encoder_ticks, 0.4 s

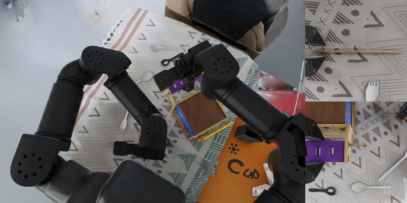R joints -100 -16 101 -89 -12 14 83, 451 50 179, 0 -1 -100, 52 86 -1, 44. L joints -86 21 -112 -125 -33 -45 -73, 169 49 27, 0 0 -100, 91 41 0, 21. Camera 164 18 1035, 19 11 -98, 49 -87 0
908,1866,3196,1038,1914,2213,2991,44,1073,2290,775,625,1671,1536,1216,21

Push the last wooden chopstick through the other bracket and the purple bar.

908,1866,3196,1038,1914,2213,2991,0,1085,2287,768,634,1654,1535,1222,23
